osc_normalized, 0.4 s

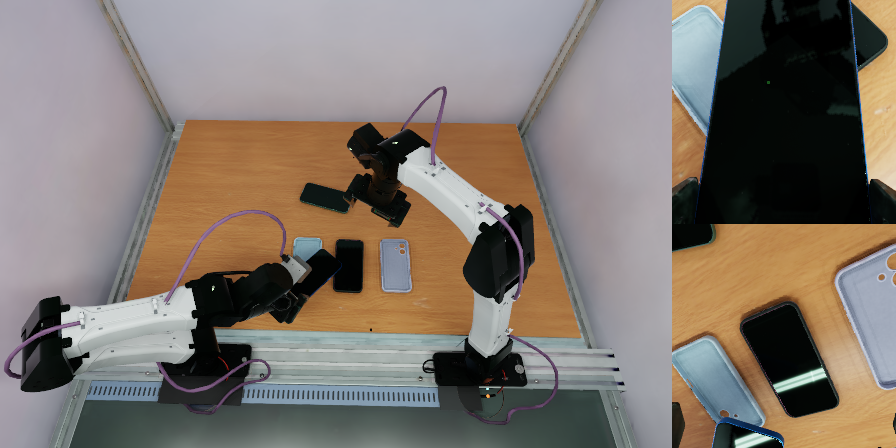R 306 -61 176, 12 11 -99, -44 -88 -16, 92. L 141 113 101, 50 -41 -76, -65 -76 -1, 71. Camera -197 4 928, 53 2 -85, 3 -100 0

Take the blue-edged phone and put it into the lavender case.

[0.025, 0.098, -0.048, -0.016, 0.033, -0.191, -1.00, 0.268, -0.271, -0.074, 0.011, 0.006, -0.023, -0.32]
